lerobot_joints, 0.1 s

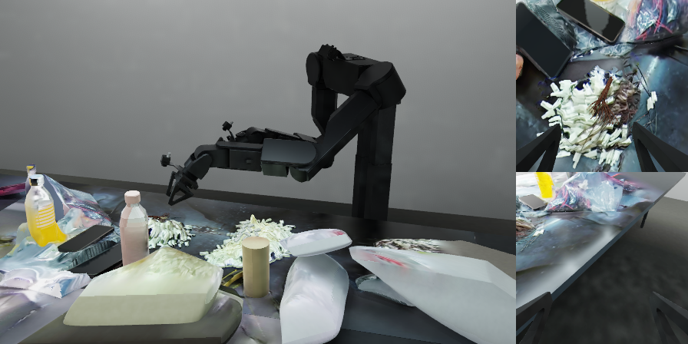R joints 3 6 -1 -112 -5 -1 43, 437 -236 126, 92 -2 -39, -1 -100 2, 99. L joints 56 -10 -52 53 46 25 -50, 687 105 126, 65 -9 -75, -12 -99 1, 70. Camera 1005 1739 811, -33 -88 -34, -94 35 0
{"right_j1.pos": 2.8, "right_j2.pos": 5.6, "right_j3.pos": -1.1, "right_j4.pos": -112.3, "right_j5.pos": -4.6, "right_j6.pos": -0.8, "right_j7.pos": 42.6, "right_grip.pos": 99, "left_j1.pos": 55.9, "left_j2.pos": -10.5, "left_j3.pos": -52.0, "left_j4.pos": 53.5, "left_j5.pos": 46.1, "left_j6.pos": 24.9, "left_j7.pos": -50.0, "left_grip.pos": 70}

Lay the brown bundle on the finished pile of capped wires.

{"right_j1.pos": 2.8, "right_j2.pos": 5.4, "right_j3.pos": -0.9, "right_j4.pos": -112.2, "right_j5.pos": -4.3, "right_j6.pos": -0.9, "right_j7.pos": 42.5, "right_grip.pos": 99, "left_j1.pos": 53.3, "left_j2.pos": -14.8, "left_j3.pos": -52.5, "left_j4.pos": 66.5, "left_j5.pos": 44.5, "left_j6.pos": 29.1, "left_j7.pos": -54.8, "left_grip.pos": 71}
